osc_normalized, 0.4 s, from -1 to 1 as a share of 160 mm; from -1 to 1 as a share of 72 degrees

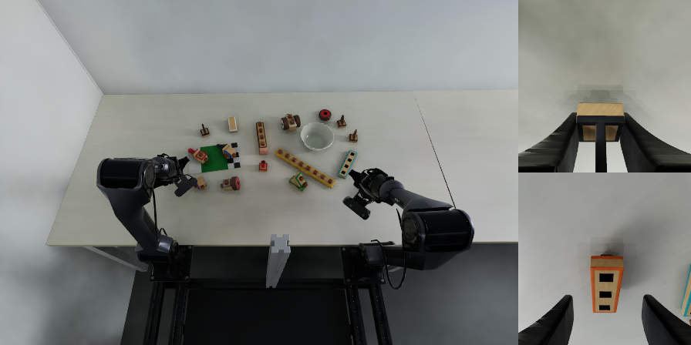R 241 -355 77, 34 -31 -89, 68 73 1, 51. L 312 366 27, 35 34 -87, -72 69 -2, 31. Camera -170 16 934, 48 1 -88, 2 -100 0

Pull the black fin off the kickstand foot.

[0.000, 0.000, 0.000, 0.000, 0.000, 0.000, -0.03, -0.005, 0.000, -0.036, -0.001, 0.002, -0.002, 1.00]
